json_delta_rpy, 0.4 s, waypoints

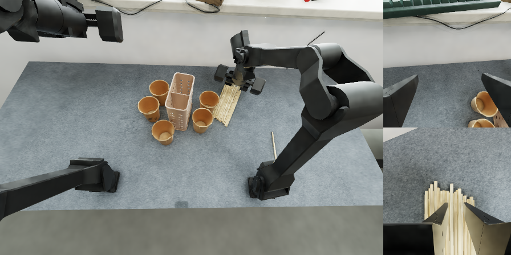R 408 -201 41, 37 -16 -92, -37 -93 1, 19. L 354 247 286, 75 -2 -66, -2 -100 1, 86. Camera -27 -2 546, 41 -3 -91, 4 -100 5

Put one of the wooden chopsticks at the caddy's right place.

{"right": {"position": {"x": 31.1, "y": -9.7, "z": -15.1}, "rotation": {"roll": -0.1, "pitch": 0.0, "yaw": -0.3}, "grip": 0.10}, "left": {"position": {"x": 0.0, "y": 0.0, "z": 0.1}, "rotation": {"roll": 0.0, "pitch": -0.1, "yaw": 0.0}}}
